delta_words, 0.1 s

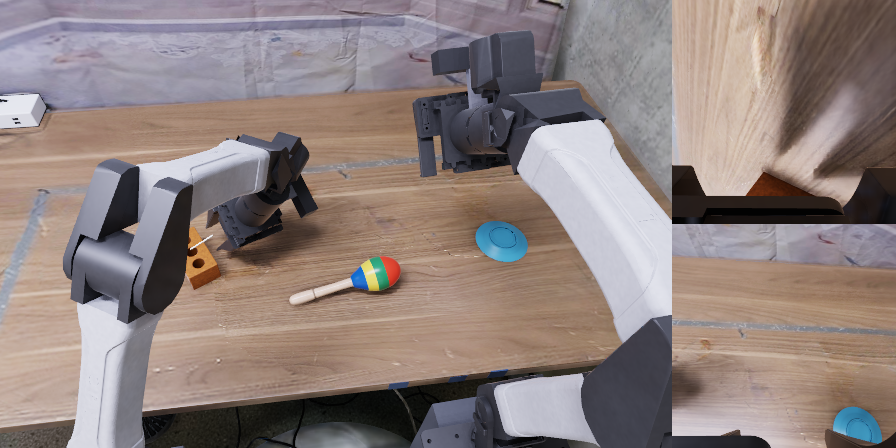R 169 476 496, -13 68 73, 98 -2 19, 74. L -207 655 499, -43 86 28, 46 48 -75, 41. Camera 699, 1 78 63, 100 -1 0

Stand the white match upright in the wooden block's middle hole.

R right 0 L left 9 up 1 ccw 1 open 1
